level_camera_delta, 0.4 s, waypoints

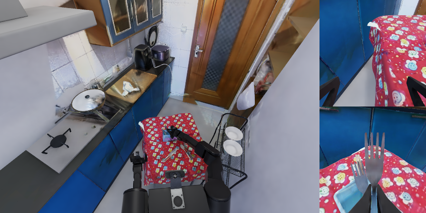R 65 1117 768, -73 28 63, 63 -10 77, 8. L -199 1156 541, -8 39 92, 100 0 9, 99. Camera 1253, -1 71 70, 100 1 0

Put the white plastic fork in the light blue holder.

R500506501500501500515 L500497501500500500500
